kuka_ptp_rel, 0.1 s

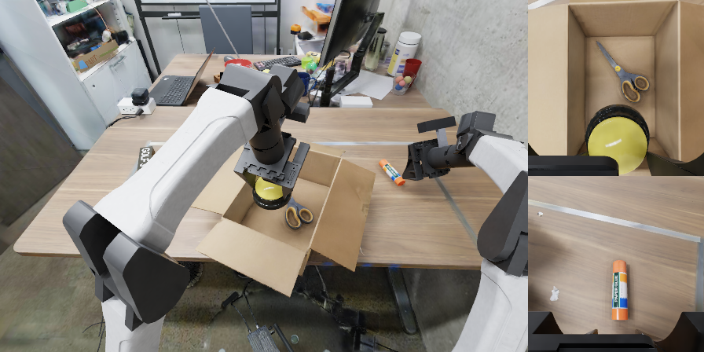R joints -21 131 113 -36 -26 -30, 533 -400 74, 65 22 -73, 31 -95 -2, 46. L joints -32 119 133 -83 -2 -8, 357 30 214, 33 -15 -93, -40 -92 1, 70. Camera 17 26 616, 68 2 -73, 2 -100 -1

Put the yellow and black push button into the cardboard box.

R: GRIP(46.1)
L: GRIP(55.1)
